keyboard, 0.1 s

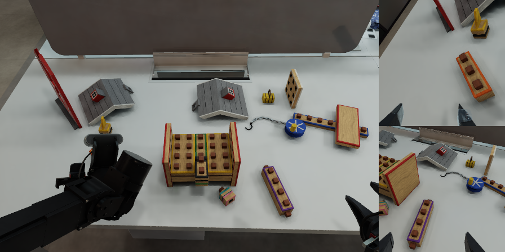R 306 487 234, -42 31 85, 90 1 44, 60. L -252 559 350, -56 44 70, 81 48 34, 47. Camera 701, -3 77 64, 100 3 0

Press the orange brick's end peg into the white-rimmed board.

L> d2 f3 s1 i3 q2 l2
